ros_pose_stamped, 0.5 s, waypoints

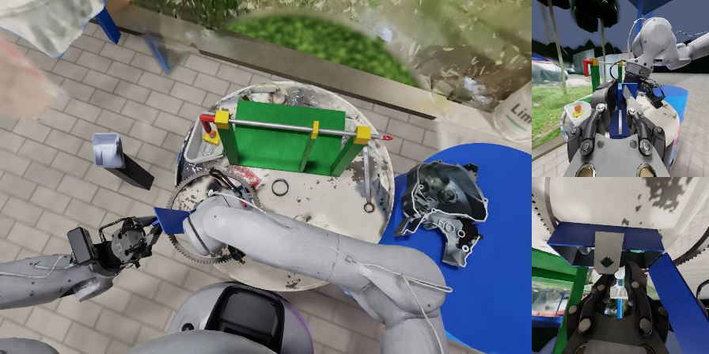R 331 161 63, 22 27 -94, -78 63 0, 18. L 250 233 182, 61 -62 49, -71 -70 1, 6. Camera 233 -4 805, 27 8 -96, 28 -96 0
right_pose: {position: {x: 0.3307, y: 0.1614, z: 0.0631}, orientation: {x: -0.422, y: 0.889, z: 0.077, w: 0.159}}
right_gripper: {position: 0.0175}
left_pose: {position: {x: 0.2503, y: 0.2334, z: 0.1818}, orientation: {x: 0.467, y: -0.193, z: 0.796, w: 0.334}}
left_gripper: {position: 0.0061}

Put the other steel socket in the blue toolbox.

right_pose: {position: {x: 0.3303, y: 0.1617, z: 0.0510}, orientation: {x: -0.423, y: 0.888, z: 0.077, w: 0.160}}
right_gripper: {position: 0.0000}
left_pose: {position: {x: 0.2508, y: 0.2334, z: 0.1822}, orientation: {x: 0.473, y: -0.194, z: 0.793, w: 0.332}}
left_gripper: {position: 0.0000}
